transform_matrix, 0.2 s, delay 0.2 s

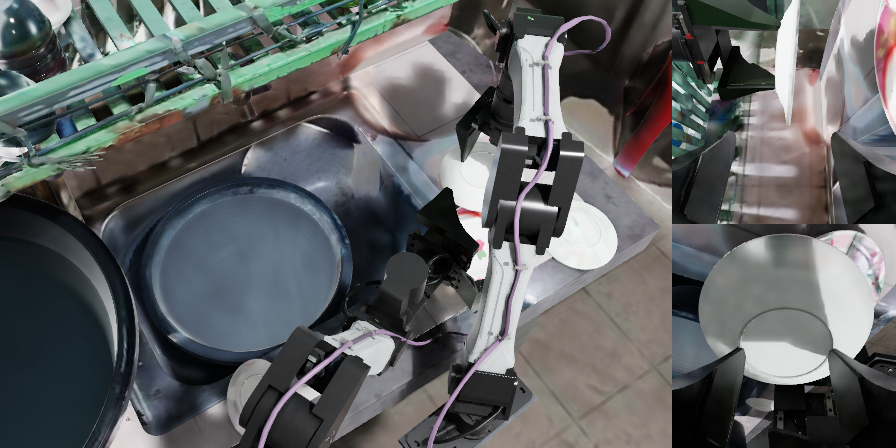R 275 -485 139, 0 0 -100, -96 -27 0, 67. L 250 -378 124, 27 -96 1, 0 -1 -100, 79. Camera -121 109 1017, 43 -32 -85, -59 -80 0
right matrix: 0.269 -0.963 0.003 0.275 -0.963 -0.269 -0.004 -0.485 0.005 -0.002 -1.000 0.139; gripper: 0.067
left matrix: -0.964 -0.001 0.266 0.250 -0.265 -0.010 -0.964 -0.378 0.004 -1.000 0.010 0.124; gripper: 0.079

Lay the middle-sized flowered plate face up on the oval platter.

right matrix: 0.270 -0.963 0.003 0.275 -0.963 -0.270 -0.004 -0.485 0.005 -0.002 -1.000 0.139; gripper: 0.054
left matrix: -0.962 -0.004 0.272 0.260 -0.272 0.005 -0.962 -0.415 0.003 -1.000 -0.006 0.124; gripper: 0.080
